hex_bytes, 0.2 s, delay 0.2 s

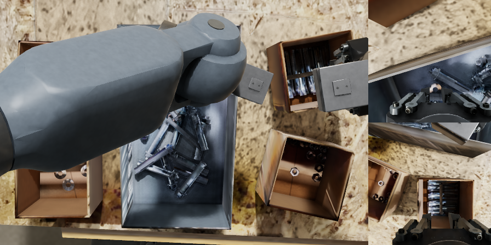R 216 669 15, 0 100 0, -18 0 98, 28. L 21 821 31, -1 100 0, -35 0 -94, 20. Camera 836, 0 100 -7, 100 0 0

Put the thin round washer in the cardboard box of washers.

6E77C47FD800800800B9683D7B976983F7EF805FFF
